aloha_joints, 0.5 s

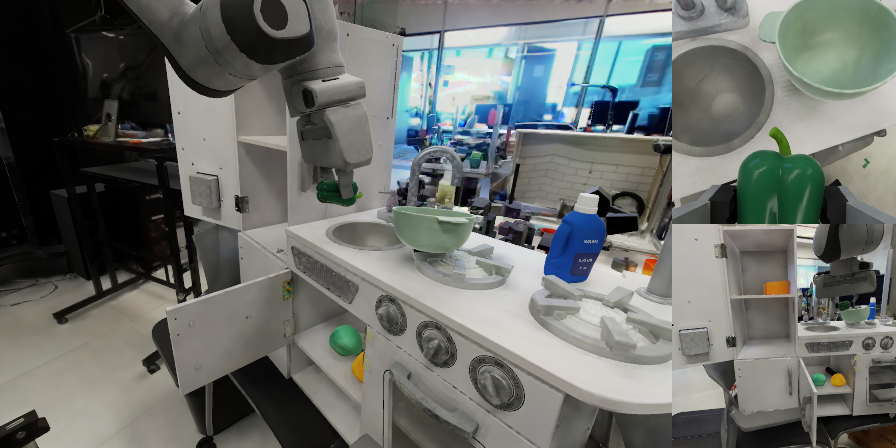R joints 47 31 -48 -113 16 141 71, 636 1 379, 13 -21 -97, -54 -83 10, 43. Camera 245 -278 484, 77 55 -32, 59 -81 3
[0.824, 0.543, -0.836, -1.975, 0.277, 2.460, 1.236, 0.55]

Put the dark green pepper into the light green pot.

[0.512, 0.617, -0.705, -1.724, 0.319, 2.348, 0.996, 0.50]
